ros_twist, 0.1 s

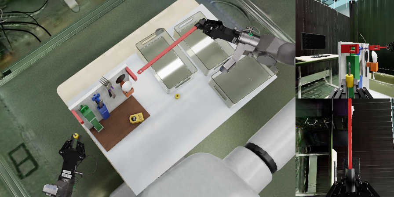R 422 -481 301, 90 43 -1, 2 -1 100, 18. L 397 112 229, 55 -77 34, -82 -58 2, 15. Camera 109 34 1206, 23 -20 -95, -64 -77 0

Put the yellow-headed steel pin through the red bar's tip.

right_twist: {linear: {x: 0.000, y: 0.000, z: 0.000}, angular: {x: 0.00, y: 0.00, z: 0.00}}
right_gripper: {position: 0.000}
left_twist: {linear: {x: 0.019, y: -0.024, z: 0.021}, angular: {x: 0.02, y: -0.01, z: -0.01}}
left_gripper: {position: 0.000}
